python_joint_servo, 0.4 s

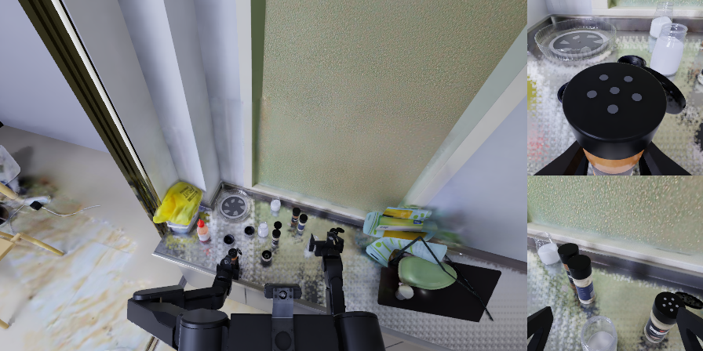R joints 1 6 -1 -114 -6 0 42, 447 -230 180, 95 1 -32, 2 -100 1, 99. L joints 27 -45 -85 109 64 56 18, 389 176 65, 93 -21 -32, -22 -98 -1, 37. Camera -110 68 1275, 64 -2 -77, 0 -100 3
right.servo_j([0.015, 0.107, -0.022, -1.986, -0.104, 0.003, 0.725])
right.gripper.move(0.099)
left.servo_j([0.476, -0.784, -1.491, 1.911, 1.122, 0.973, 0.320])
left.gripper.move(0.037)

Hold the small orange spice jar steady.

left.servo_j([0.453, -0.776, -1.492, 1.895, 1.131, 0.959, 0.326])
left.gripper.move(0.030)
